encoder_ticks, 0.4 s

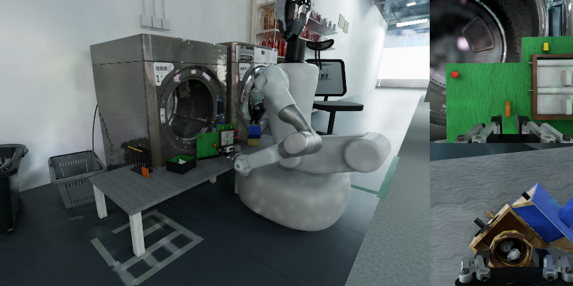R joints 41 29 -93 111 -21 32 -58, 390 -255 330, 6 4 -100, 6 100 5, 61. L joints -72 73 148 -106 -14 -31 15, 347 188 325, 94 -34 1, -34 -94 0, 20. Camera -569 1156 758, 67 -68 -29, -71 -70 1
2511,2379,993,3313,1806,2414,1393,61,1225,2882,3734,838,1892,1692,2220,20

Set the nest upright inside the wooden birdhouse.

2495,2384,989,3312,1789,2394,1403,59,1225,2882,3734,838,1892,1692,2220,20
